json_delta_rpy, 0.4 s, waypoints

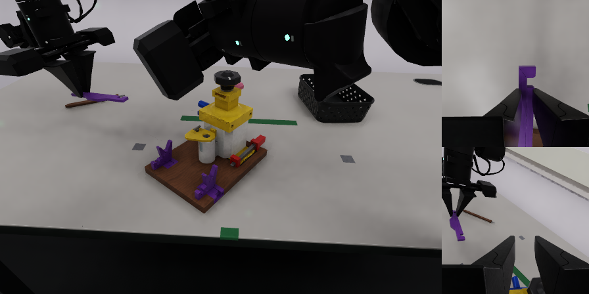R 214 37 244, 82 55 -16, 56 -74 38, 21. L 300 268 116, 0 -12 -99, 93 -37 4, 13. Camera -110 -2 301, 80 2 -60, 4 -100 2

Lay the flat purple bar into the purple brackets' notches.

{"right": {"position": {"x": -9.1, "y": 37.9, "z": -14.1}, "rotation": {"roll": -14.5, "pitch": -13.7, "yaw": 6.5}, "grip": 0.25}, "left": {"position": {"x": -24.6, "y": -42.4, "z": 40.5}, "rotation": {"roll": -4.3, "pitch": 1.7, "yaw": 14.6}, "grip": 0.00}}
